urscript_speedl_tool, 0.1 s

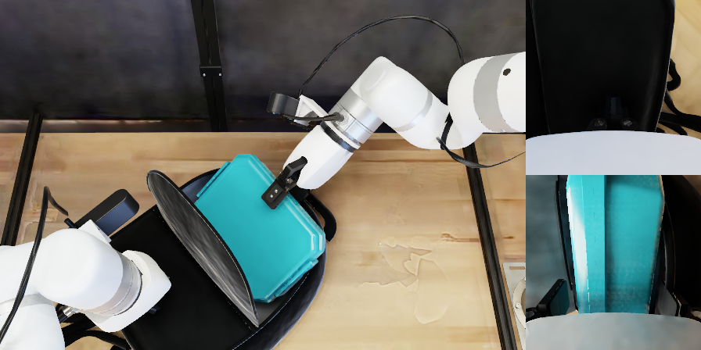R 33 840 357, -62 58 -53, 44 82 37, 88. L -173 814 176, 10 99 8, -76 13 -64, 0. Camera 950, 1 90 44, 100 -1 0

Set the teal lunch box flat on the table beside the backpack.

speedl(in_tool([-0.003, -0.003, 0.014, -0.04, 0.00, -0.04]), a=5) # right
rq_move(116) # right
speedl(in_tool([0.000, 0.000, 0.000, 0.00, 0.00, 0.00]), a=5) # left
rq_move(255) # left
